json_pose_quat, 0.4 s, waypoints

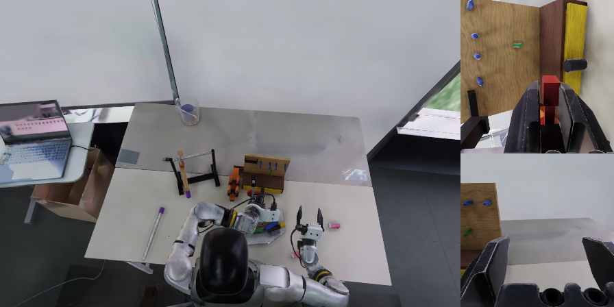R 262 -300 148, 99 -12 9, -12 -99 0, 61. L 318 -128 123, 80 -34 -49, -51 5 -86, 12. Camera -90 -17 1136, 51 2 -86, 4 -100 0
{"right": {"position": [0.262, -0.300, 0.148], "rotation": [0.046, 0.674, -0.043, 0.736], "gripper": 0.061}, "left": {"position": [0.318, -0.128, 0.123], "rotation": [0.242, -0.532, 0.682, -0.440], "gripper": 0.012}}

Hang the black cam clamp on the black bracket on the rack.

{"right": {"gripper": 0.060}, "left": {"position": [0.362, -0.119, 0.126], "rotation": [0.344, -0.433, 0.649, -0.523], "gripper": 0.000}}
